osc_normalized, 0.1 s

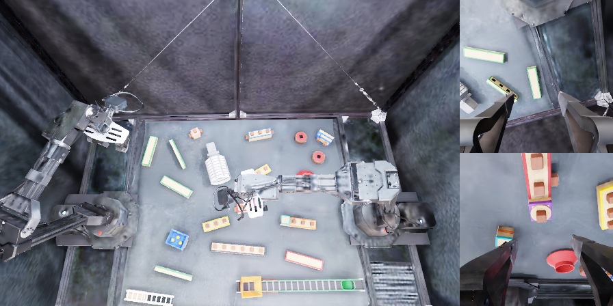R 54 -65 102, 5 -26 -96, 99 16 1, 59. L 192 399 238, 1 -1 -100, 33 94 0, 59. Camera -188 18 1056, 40 2 -92, 0 -100 -2

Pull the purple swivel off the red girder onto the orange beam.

[-0.006, 0.012, -0.012, -0.003, 0.002, 0.015, -1.00, 0.000, 0.000, 0.000, 0.000, 0.000, 0.000, -0.99]
